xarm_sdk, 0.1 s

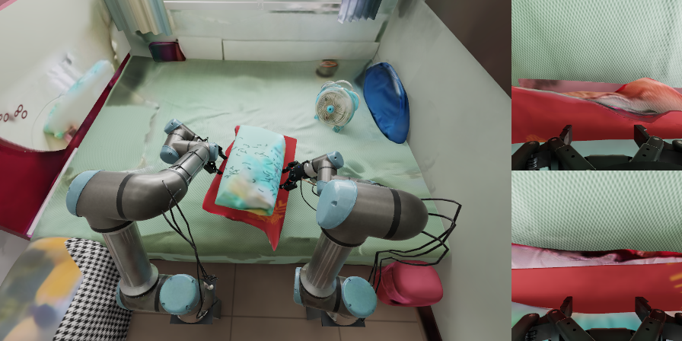R 523 -70 129, 13 67 -73, -98 20 0, 88. L 570 209 172, -11 -63 -77, 99 -17 -1, 88. Camera -96 39 1116, 56 1 -83, 1 -100 0
right.set_servo_cartesian([523.4, -70.4, 128.6, 179.8, 43.4, -101.6])
right.set_gripper_position(850)
left.set_servo_cartesian([570.2, 209.3, 171.9, -179.4, 40.0, 80.8])
left.set_gripper_position(850)

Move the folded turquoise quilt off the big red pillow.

right.set_servo_cartesian([525.6, -61.9, 127.1, 180.0, 43.3, -101.4])
left.set_servo_cartesian([569.3, 201.9, 172.3, -179.6, 39.7, 80.6])
